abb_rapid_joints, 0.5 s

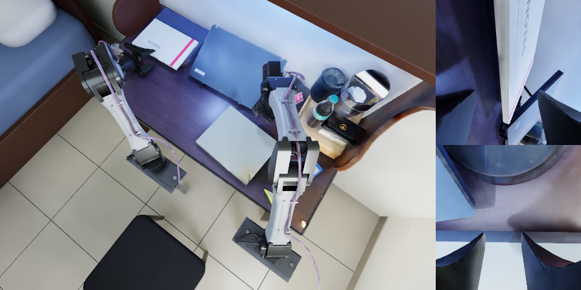R joints 36 134 116 -61 9 40, 390 27 53, 25 -1 -97, -9 -100 -1, 41. L joints 61 127 64 27 53 -59, 351 576 40, 93 4 -36, 36 2 93, 70. Camera -17 -47 853, 25 18 -95, 58 -81 0
T_ROB_R: MoveAbsJ [35.8,134.0,116.5,-60.7,8.9,40.5], vmax, fine, tool0;
T_ROB_R: g_MoveTo 40.6;
T_ROB_L: MoveAbsJ [61.5,127.3,64.0,26.9,53.4,-59.4], vmax, fine, tool0;
T_ROB_L: g_MoveTo 69.9;

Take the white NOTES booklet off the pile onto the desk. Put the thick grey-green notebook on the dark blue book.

T_ROB_R: MoveAbsJ [37.4,130.1,102.2,-53.2,9.0,42.2], vmax, fine, tool0;
T_ROB_R: g_MoveTo 44.5;
T_ROB_L: MoveAbsJ [56.6,130.5,69.9,27.7,49.3,-65.1], vmax, fine, tool0;
T_ROB_L: g_MoveTo 66.3;
